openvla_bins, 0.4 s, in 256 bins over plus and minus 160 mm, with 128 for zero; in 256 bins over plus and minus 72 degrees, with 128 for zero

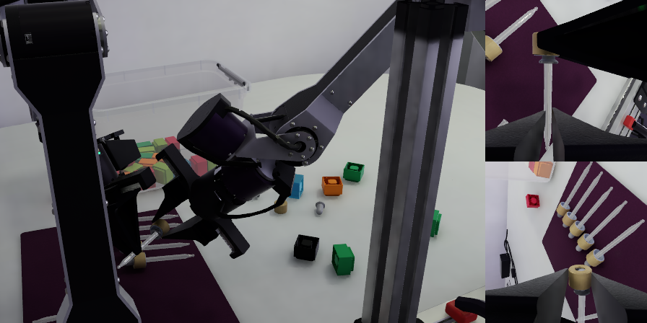R -105 87 783, -68 44 59, 59 80 9, 21. L -141 110 735, 43 88 21, 79 -26 -55, 5. Camera 518, 0 -89 -46

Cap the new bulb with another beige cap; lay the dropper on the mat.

125 131 122 128 128 128 0 127 128 128 128 128 129 0
